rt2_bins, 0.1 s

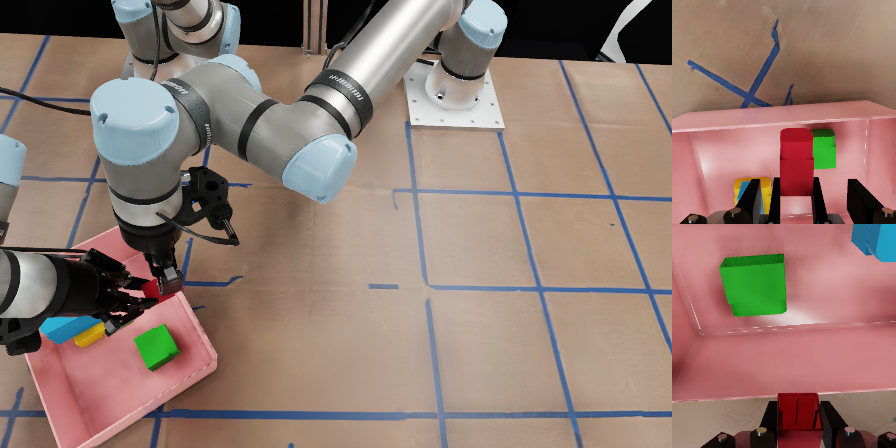R 633 -259 156, -27 43 -86, -86 -51 1, 31. L 616 -226 207, 10 -18 -98, 86 51 0, 60. Camera 877 -5 825, -49 7 -87, 1 100 7

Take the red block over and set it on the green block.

0 128 128 128 128 128 128 254 128 128 128 128 128 128 80
